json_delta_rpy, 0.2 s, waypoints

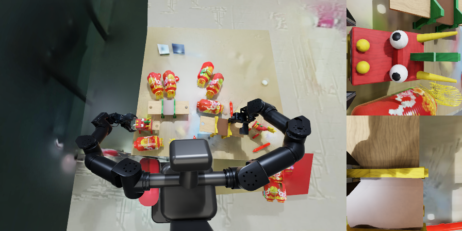R 371 -372 154, 5 29 -95, 15 94 30, 12. L 388 336 90, -6 -61 -79, -100 7 2, 89. Camera 32 51 1326, 32 0 -95, -3 -100 -1

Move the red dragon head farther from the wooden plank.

{"right": {"position": {"x": -0.1, "y": -0.2, "z": 0.8}, "rotation": {"roll": 0.1, "pitch": 0.0, "yaw": 0.0}, "grip": 0.00}, "left": {"position": {"x": 2.3, "y": 7.9, "z": 52.0}, "rotation": {"roll": 0.2, "pitch": -0.6, "yaw": 0.3}}}
